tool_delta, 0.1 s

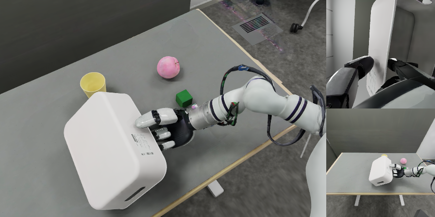R -62 604 318, -91 -28 -31, -29 96 -4, 21, tips 30 47 150, 30 95 154, 9 71 89, -3 72 83, -28 76 80. Camera 751, 0 85 53, 100 0 0

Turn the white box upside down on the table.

R501515478491495507543t501491501i501508502
